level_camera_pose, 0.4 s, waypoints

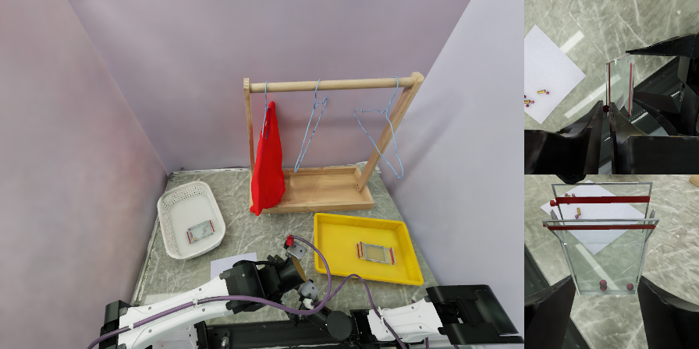R 56 784 163, -79 19 58, 59 -2 81, 66. L 19 688 173, 30 85 44, 81 3 -59, 6. Camera 893, -2 75 66, 100 3 0
R514696291421519558559498581066 L505672293530585544581503441006

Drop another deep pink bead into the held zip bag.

R514696291421519558559498581054 L509670294532582547582500443000
